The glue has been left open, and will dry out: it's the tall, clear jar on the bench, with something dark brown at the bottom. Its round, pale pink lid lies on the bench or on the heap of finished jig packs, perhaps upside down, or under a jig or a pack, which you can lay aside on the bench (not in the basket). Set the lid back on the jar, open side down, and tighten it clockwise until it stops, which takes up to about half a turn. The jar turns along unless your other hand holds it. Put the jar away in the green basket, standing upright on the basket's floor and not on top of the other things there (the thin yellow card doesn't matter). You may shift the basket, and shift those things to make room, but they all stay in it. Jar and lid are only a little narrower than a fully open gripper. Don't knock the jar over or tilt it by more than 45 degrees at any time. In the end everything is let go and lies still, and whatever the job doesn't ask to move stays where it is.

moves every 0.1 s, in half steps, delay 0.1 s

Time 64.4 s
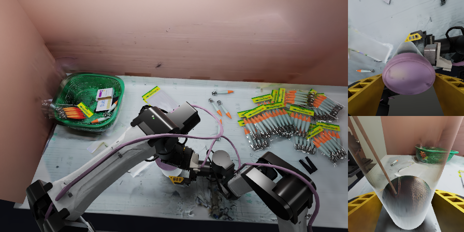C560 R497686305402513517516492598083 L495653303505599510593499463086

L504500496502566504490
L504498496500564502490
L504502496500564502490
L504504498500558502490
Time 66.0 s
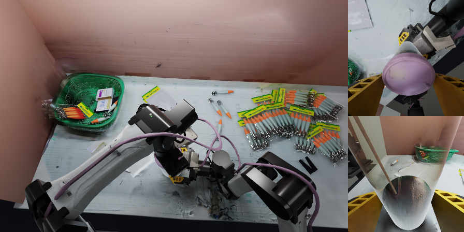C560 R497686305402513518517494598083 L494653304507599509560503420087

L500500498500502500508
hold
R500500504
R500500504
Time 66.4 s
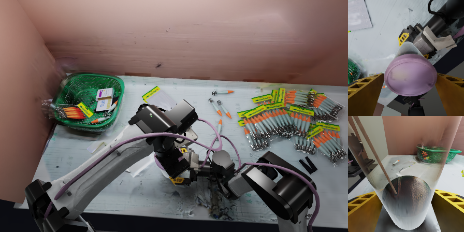C560 R497686304402513515514493599083 L494653304508599509559503419094

R500500504 L504500504509500489500
R500500504 L508498505518500477500
R500500506 L511494509528500464500
R500500506 L515476515535500456500
R500500506 L523466520537500447500
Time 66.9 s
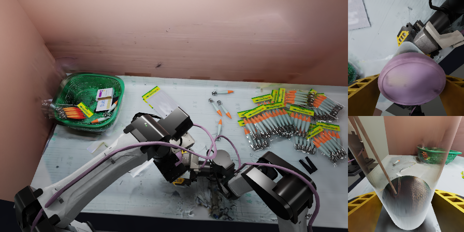C560 R497686304402512514513491599083 L493657302513598514559503419094

R500500506 L528466524536500445500
R500502506 L528468524536502445500
R500502506 L528468524537502447500
R500500506 L528466522537504447500
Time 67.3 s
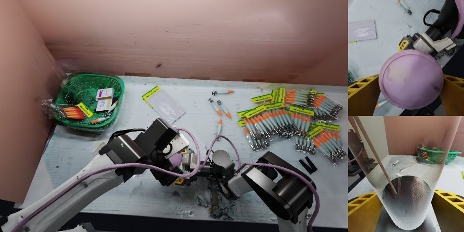C560 R496686304402512515514491599083 L493656302533590528560503420094

R500500506 L530464524538504445500
R502500504 L532460524538504445500
L532454524540504443500
L534448524540504443500
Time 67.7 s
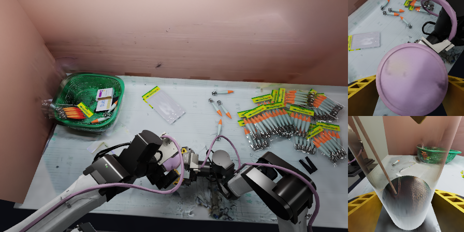C560 R496686304402513515514492599083 L493658303548578540560504420094

L534444522542506441500
L531442520542506441500
L529442518542506439500
L527438516535506450500
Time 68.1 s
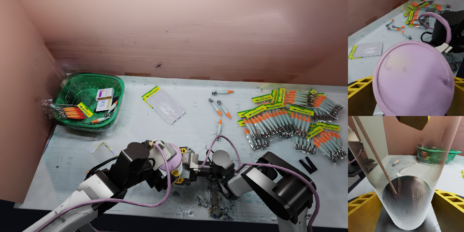C560 R496686304402513515514492599083 L494660304562561550560504420094

L527432514525506460500
L527428512520506471500
L521438509514504477500
L514448505511504481500
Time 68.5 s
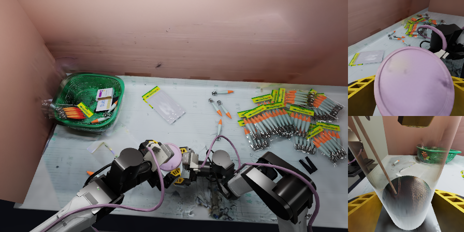C560 R496686304402513515515493599083 L495658305568549554560504420094

L514450505511504481500
L512454505511504483500
L508470503507502489500
L504486502
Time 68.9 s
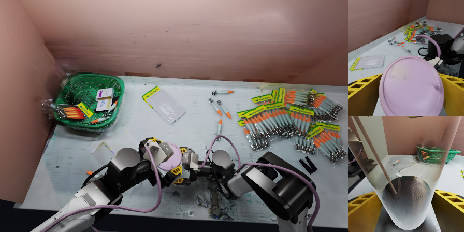C560 R496686305402513516515493599083 L497653306572542555559503420094

L502494502
hold
hold
hold
L500500500500500500477
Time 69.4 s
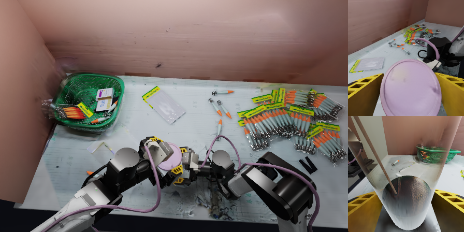C560 R497686305402513516515493599083 L497652306573540555559503419094

L500500500500500500477
L498500502500498502486
L498500502500498502486
L498500502500498502486
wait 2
R498500500502498500514
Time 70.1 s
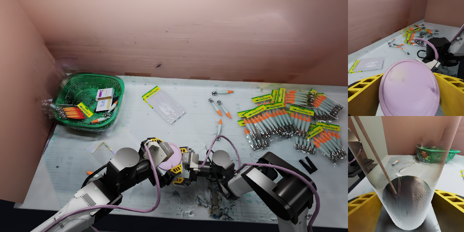C560 R497686305402513516515493599083 L498652305574540554558502419087

R498500500502498500512
R498500500502498500510
R500506500
R500508500
